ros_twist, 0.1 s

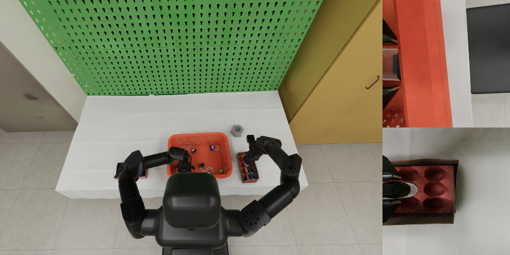R 437 -386 94, 1 0 -100, 5 -100 0, 24. L 383 66 33, 0 5 -100, 4 100 5, 52. Camera -89 -21 1403, 53 3 -85, 1 -100 -2

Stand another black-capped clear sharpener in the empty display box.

right_twist: {linear: {x: -0.001, y: 0.001, z: -0.035}, angular: {x: 0.00, y: 0.00, z: 0.00}}
right_gripper: {position: 0.000}
left_twist: {linear: {x: 0.000, y: 0.000, z: 0.000}, angular: {x: 0.00, y: 0.00, z: 0.00}}
left_gripper: {position: 0.054}
